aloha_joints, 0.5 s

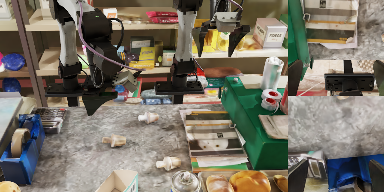R joints 27 103 94 -75 -2 -58, 309 -98 163, 6 8 -99, 99 -8 6, 75. L joints 10 85 110 -88 4 10, 270 272 316, 45 1 -89, -2 -100 -2, 87. Camera 1034 5 700, -82 6 -57, 6 100 2
[0.178, 1.483, 1.913, -1.536, 0.073, 0.180, 1.00, 0.470, 1.806, 1.642, -1.317, -0.044, -1.016, 0.86]

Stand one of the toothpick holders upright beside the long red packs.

[0.178, 1.483, 1.913, -1.536, 0.073, 0.180, 1.00, 0.636, 2.064, 1.694, -1.198, -0.021, -1.057, 0.85]
